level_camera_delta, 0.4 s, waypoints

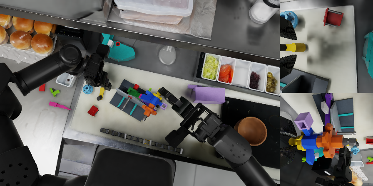R 87 879 220, -51 61 61, -55 -77 32, 19. L -181 1051 287, -2 100 -3, 96 1 -28, 35. Camera 1110, 0 97 24, 100 0 0

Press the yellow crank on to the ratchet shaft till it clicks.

R500500500500500500484 L500521498499500499498
